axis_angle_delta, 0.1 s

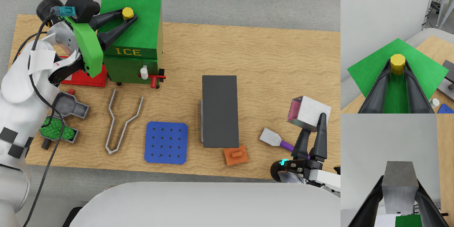R 273 -230 170, 96 -27 2, 8 23 -97, 34. L 418 95 278, 63 -73 -26, -75 -66 0, 16. Camera 131 24 811, 24 0 -97, 1 -100 0

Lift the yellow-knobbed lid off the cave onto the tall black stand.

right rotation: -0.24 0.91 0.32 0.1; gripper: 0.0
left rotation: 0.33 0.94 0.06 0.2; gripper: 0.0
